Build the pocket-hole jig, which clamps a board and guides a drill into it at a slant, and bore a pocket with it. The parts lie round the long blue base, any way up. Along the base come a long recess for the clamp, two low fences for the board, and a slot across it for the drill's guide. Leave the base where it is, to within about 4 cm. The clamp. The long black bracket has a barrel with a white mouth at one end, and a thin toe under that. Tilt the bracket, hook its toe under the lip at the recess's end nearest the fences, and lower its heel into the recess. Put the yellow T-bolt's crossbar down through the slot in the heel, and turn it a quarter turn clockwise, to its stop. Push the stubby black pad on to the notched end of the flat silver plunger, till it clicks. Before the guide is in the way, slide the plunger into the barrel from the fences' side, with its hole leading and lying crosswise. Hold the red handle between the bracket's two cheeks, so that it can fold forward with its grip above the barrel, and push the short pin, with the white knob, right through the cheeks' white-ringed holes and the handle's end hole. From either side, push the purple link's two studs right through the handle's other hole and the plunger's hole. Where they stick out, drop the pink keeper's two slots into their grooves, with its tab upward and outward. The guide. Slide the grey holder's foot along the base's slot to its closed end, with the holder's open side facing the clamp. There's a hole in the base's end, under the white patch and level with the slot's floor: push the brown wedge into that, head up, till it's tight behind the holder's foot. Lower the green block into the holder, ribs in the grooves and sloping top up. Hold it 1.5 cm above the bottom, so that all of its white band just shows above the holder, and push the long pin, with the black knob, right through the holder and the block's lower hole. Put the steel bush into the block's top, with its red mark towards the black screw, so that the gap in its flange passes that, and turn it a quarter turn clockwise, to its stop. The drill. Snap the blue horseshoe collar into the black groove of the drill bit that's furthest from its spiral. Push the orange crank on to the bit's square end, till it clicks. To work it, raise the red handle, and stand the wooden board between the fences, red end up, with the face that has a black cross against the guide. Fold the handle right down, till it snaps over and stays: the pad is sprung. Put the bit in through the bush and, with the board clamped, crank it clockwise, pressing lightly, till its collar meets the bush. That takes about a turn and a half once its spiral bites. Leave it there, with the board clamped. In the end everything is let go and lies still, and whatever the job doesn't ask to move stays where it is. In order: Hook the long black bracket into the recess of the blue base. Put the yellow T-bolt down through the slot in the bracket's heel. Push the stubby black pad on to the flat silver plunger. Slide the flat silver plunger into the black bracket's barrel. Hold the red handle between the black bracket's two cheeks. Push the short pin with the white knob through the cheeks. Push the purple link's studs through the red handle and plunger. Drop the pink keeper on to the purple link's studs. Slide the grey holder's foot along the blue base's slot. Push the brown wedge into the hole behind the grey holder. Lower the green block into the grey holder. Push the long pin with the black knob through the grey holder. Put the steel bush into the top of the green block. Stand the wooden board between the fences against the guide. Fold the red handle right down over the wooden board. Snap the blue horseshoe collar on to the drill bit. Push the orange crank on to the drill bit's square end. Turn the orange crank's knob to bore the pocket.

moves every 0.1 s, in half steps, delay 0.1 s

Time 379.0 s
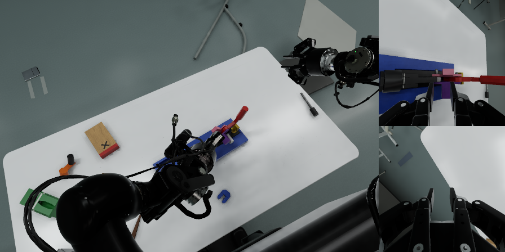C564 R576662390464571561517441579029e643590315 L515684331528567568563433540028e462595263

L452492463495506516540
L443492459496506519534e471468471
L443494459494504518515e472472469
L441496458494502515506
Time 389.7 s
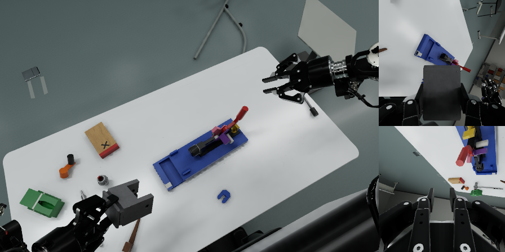C564 R550647354422560514500477597029e648588310 L458648275549559565514421560053e448562202

R466482443483488520500 L543470533516500472490e477542468
R475488455486490515500 L533474527514500480490
R475488455485490517500 L534476525512500479490
R468480444482488522500 L544470531516500472490
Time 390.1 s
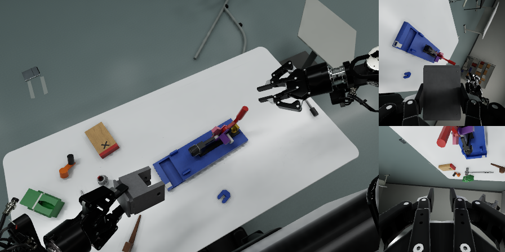C564 R544643344414550503495486599029e648589310 L465643281557544570502415552053e445569198

R477488456486492515500 L534478520512500477490e482550471
R477486456485492517500 L534480520512500477490e482548483
R469478447481490524500 L542466534517500471490
R478488459488492516500 L531484518509500477490
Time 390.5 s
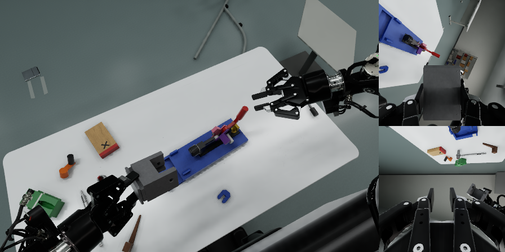C564 R538639334407536491490497599029e647591311 L473635288563524574486410541053e441576197

R480486460487494518500 L535492516508502479490e486518527
R474476450480494525500 L544474531516500472490e482532531
R483488462486494515500 L534486518508500479490
R485490466486496515500 L535490516507502481490
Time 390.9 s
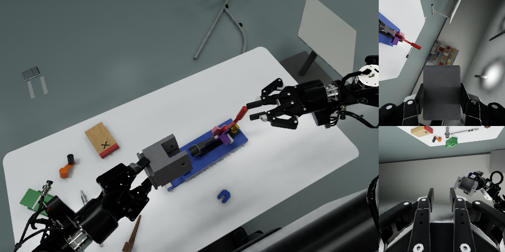C564 R534636326404523485485504599029e646594313 L480632292566509574474410535053e438582203

R477478456480496525500 L543470533516500472490
R473476447477494531500 L553470536519500465490
R476478451478496529500 L552476533515500463490
R478478454476498528500 L552476533515500463490
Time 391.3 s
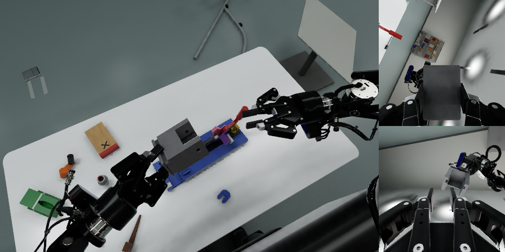C564 R529630318402500480481514597029e643599316 L490624299566486573456413522053e436594206

R479478457477500531500 L552474533517502464490
R481480461477502531500 L551472535517502464490
R484484465479502527500 L548472533517500468490
R490490478485500517500 L532482521511500478490
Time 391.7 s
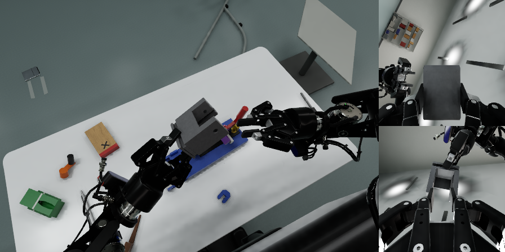C564 R526625310404476483478523595029e639607318 L500618307561462569438423512053e436612211

R489490479486502520500 L512494507503500490490
R486484476482504527500 Le507526488
R483486474478506529500e477588488 Le508526482
R486486480481508528500e481592477
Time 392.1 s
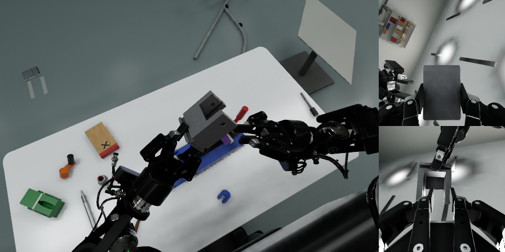C564 R523622305410459489475530592029e635618319 L501617308560459569435424511053e437619212

R493492491486506520500
R491494495491504511500
R489492496494504510500 Le509526485
R487492495494504510500e494552471 Le514532480
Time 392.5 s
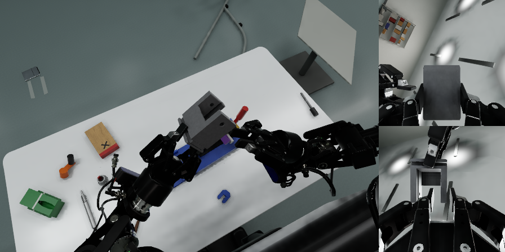C564 R521620304415448496475534591029e632630316 L502617308560459568435424511053e438621211

R489494496492504509500e498558464
R490494501492506509500
R489494498493504508500
R493496500497502505500e495528481 Le511524486
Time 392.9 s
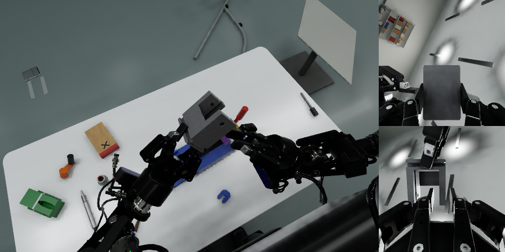C564 R519619303418443500475536590029e630637312 L501617308559458569435425511053e439624209

Re501520482 Le510524487
hold
hold
hold
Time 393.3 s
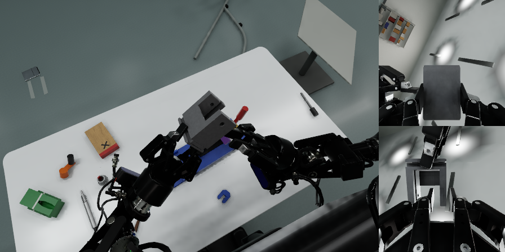C564 R519618303418442501475536590029e630640310 L501617307559458569434425511053e440626208

hold
hold
hold
hold
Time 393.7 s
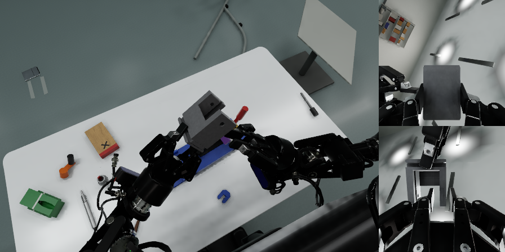C564 R519618303418442501475536590029e629640310 L501617307559458569435425511053e440626208

hold
R482488499
R462474498500502500500
R456464500e468524495
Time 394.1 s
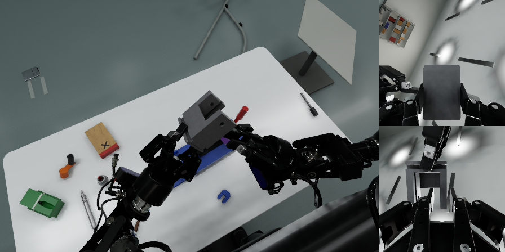C564 R515617303418443501476536590029e627641310 L501617307559458569435425511053e440626208

R459464499e468526491
R477478503
R493490500
hold
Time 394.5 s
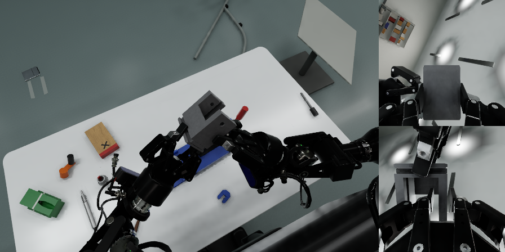C564 R510613303418442501476536590029e623644309 L501617307559458569435425511053e440626208

hold
hold
R500498500502500501470
R500500500500500500470
R502500501500500500483
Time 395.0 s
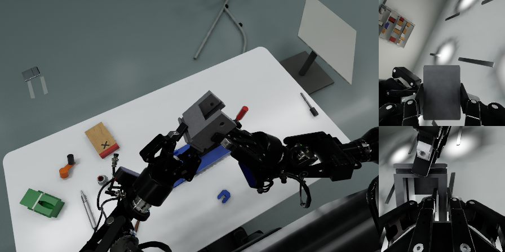C564 R509612303418442501476536590014e623644309 L501617308559458569435425511053e440626208

R501500503500500500486
R502500501500500500486
R500500500500500500486
R500500500
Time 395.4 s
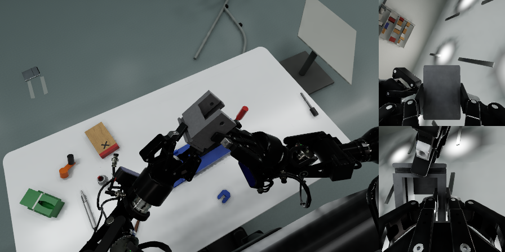C564 R509612303418442501476536590014e623644309 L501617308559458569435425511053e440626208

hold
R500500500
hold
L500500500500500500514
L500500500500500500512
L500500500500500500510
hold
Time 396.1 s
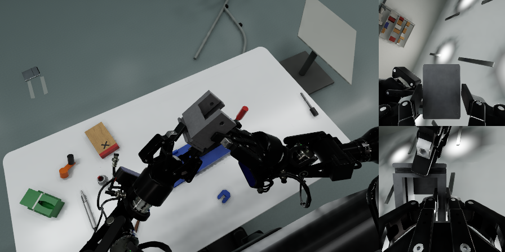C564 R509612303418442501476536590014e623644309 L501617307559458569434425511063e440626207

hold
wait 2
L489508491
L482512483
L481516482
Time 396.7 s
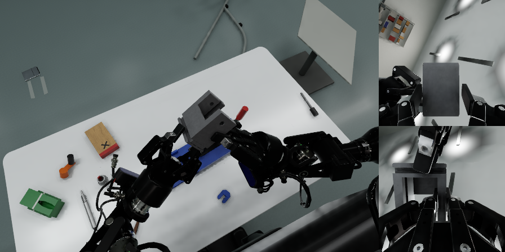C564 R509612303418442501476536590014e623644309 L500618306559458568434425511063e441626206

L488510488e511516478
L490510489e513520478
L488510488
L490512489
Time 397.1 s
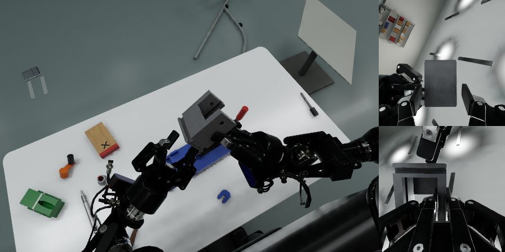C564 R509612303418442501476536590014e623644309 L498620303559458569434425511063e442628202

L489508491
L490508489
L490508489e510512483
L492508493e512516484
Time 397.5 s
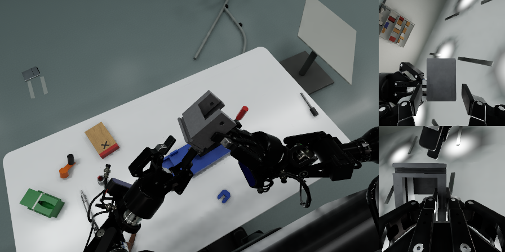C564 R509612303418442501476536590014e623644309 L496621301560458568435425511063e442628200

L495504497
hold
hold
hold
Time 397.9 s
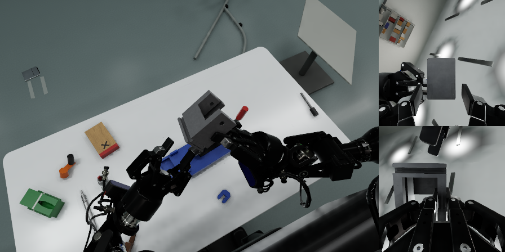C564 R509612303418442501476536590014e624642311 L495621301559458569435425511063e443629198

R498486515512502491490
R497472528525506485490
R498476538533508484490
R497492536534506483490
R495502539533506480490
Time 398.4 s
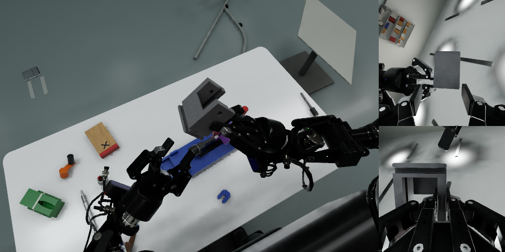C564 R508609309412453494482520596014e626634315 L495621301559458569434425511063e443629198

R495502539533508480490
R495504539535508481490 Le507510497
R496506542535506481490 Le507510497
R496510542532506482490
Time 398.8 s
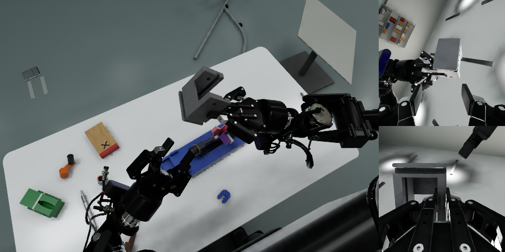C564 R507611316406468488488500599014e629625319 L495621301559458569435425511063e444630198

R496510542532508482490
R497510540533508480490
R497510540535506481490
R496510542532506482490
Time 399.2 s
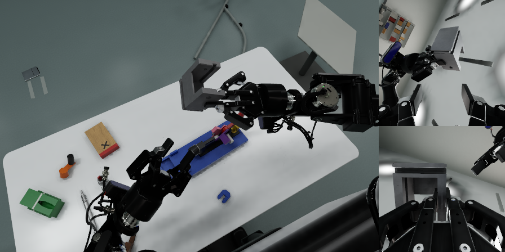C564 R506613323402484487490478597014e630617322 L495621301559458569435425511063e444630198

R495512544532508482490
R496514542533508480490
R497516540532508482490
R496514542532506482490 L491484515489498510464
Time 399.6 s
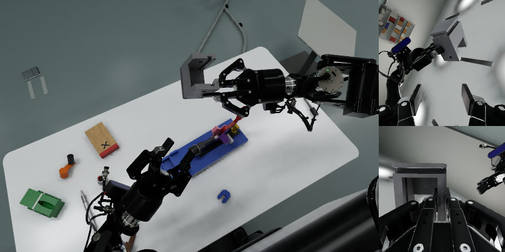C564 R505616331401500490491458590014e629611324 L495621301559458569435425511063e443627198

R496516542531506479490 L480466530480496518464
R497514545530508481490 L487466546476496528475
R498516543532508482490e490486506 L498480559475496530493
R498518543532508482490 L500484563476496528500
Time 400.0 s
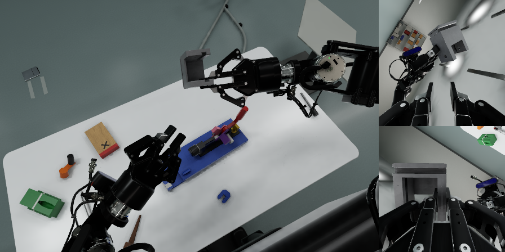C564 R505621339402517496487440579014e627607325 L493617310561480577445420523028e438617201

R494512541532506482490 L499486564476496528500
R494514541530506481490 L499488564476498528500
R496516542530508481490 L496488565476498528500
R497516540530508481490 L496490565478496526500
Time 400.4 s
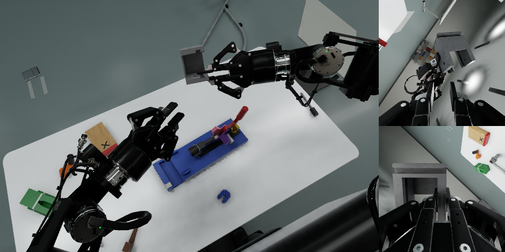C564 R504624348405530506481426564014e625603326 L492618323560508579460417539028e436610211

R496514535528506484490 L498490559481496524500
R496510526518504490490 L500492539488498516500
R499504513508502495490 L504494533491500511500
R500500507 L505502531490500508500
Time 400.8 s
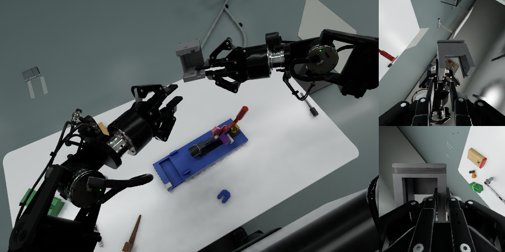C564 R503626352408537513476420555014e622601327 L491618332557525579470417548028e436607221

R500500504 L506500529494500506500
L505502524497498505500
L503502518497498505500
L502502515495500504500e501476517
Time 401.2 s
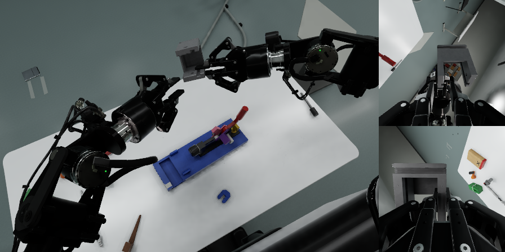C564 R503626352408537513476420554014e622601327 L493618337555530578473418551028e437605227

L501502517495500504500e501472517
L500498516499498506500
L502498515498498503500
L501500510
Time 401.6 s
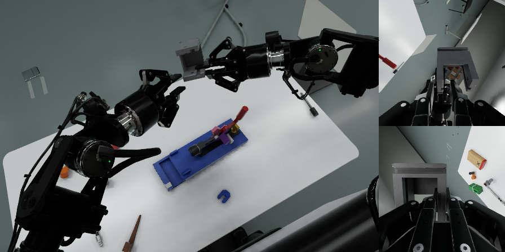C564 R503626353408537513476420554014e622601327 L493619340554533577475419553028e437602230

L500500504
Le500486500
Le500486500
L495496501
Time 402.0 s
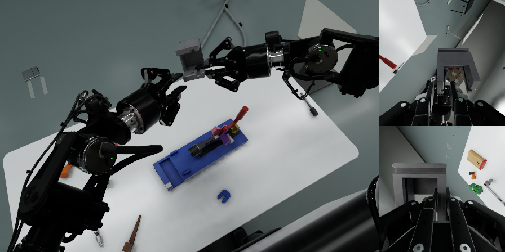C564 R503626353408537513476420554014e622601327 L494619340554534577475419553028e437601231

L497496501
hold
hold
hold
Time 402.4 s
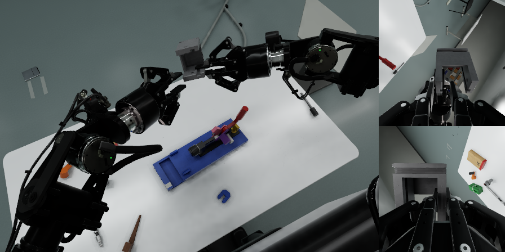C564 R503626353408537513476420554014e622601327 L493619340554534577475419553028e437601231

hold
hold
hold
L510510511
L517518519
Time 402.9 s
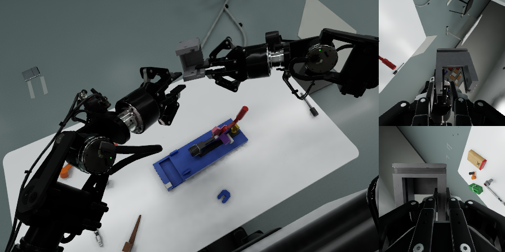C564 R503626353408537513476420554014e622601327 L494619341554534577475419553028e438601232

L519520518497502501500
L512512512
L511508513
L508508514e505488515
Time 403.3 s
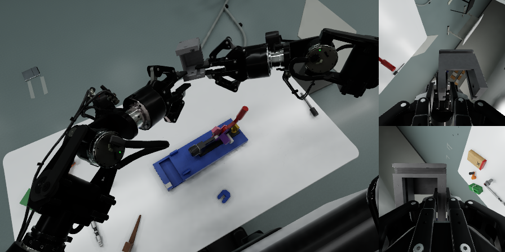C564 R503626353408537513476420554014e622601327 L497622344554535577475419554028e439601235

L509506512e505486515
L509502512
L511504513
L509506512
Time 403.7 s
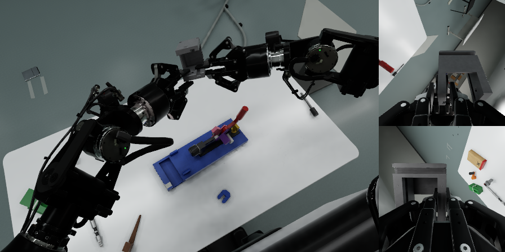C564 R503626353408537513476420554014e622601327 L498623346554535576475419554028e440600238

L506504510
L501502505
hold
hold
